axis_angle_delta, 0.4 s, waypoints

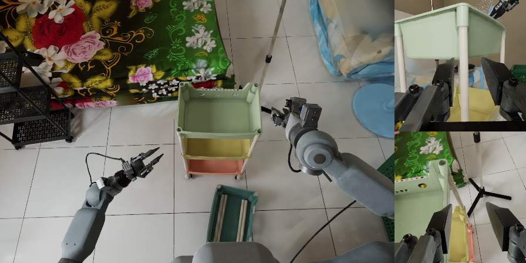R 545 -214 700, 76 6 -65, -4 -99 -14, 40. L 455 215 545, 49 -82 31, -86 -51 0, 30. Camera 79 52 1532, 42 1 -91, -1 -100 -2

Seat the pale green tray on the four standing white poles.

right position: -0.8 -1.1 1.0; rotation: -0.13 -0.96 -0.25 0.3; gripper: 4.0
left position: 0.0 0.0 -0.1; rotation: 0.00 0.95 0.32 0.2; gripper: 3.0
